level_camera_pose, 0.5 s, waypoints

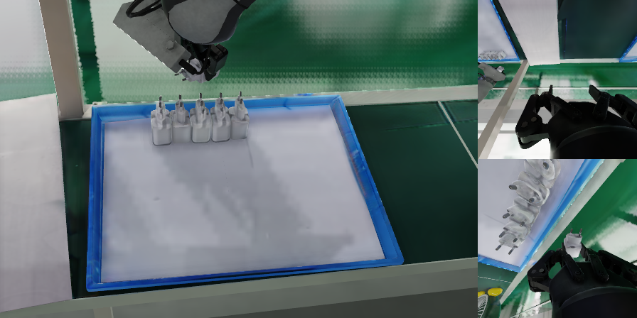R -14 652 843, 18 95 25, -70 -6 71, 39. L -496 302 519, -8 87 49, -99 0 -16, 87. Camera 706, 6 72 69, 100 -8 0
R496663461518595525430494571039 L376575380492587549401500484087

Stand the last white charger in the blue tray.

R520651444470595499457487589000 L376575380492587549401500484088
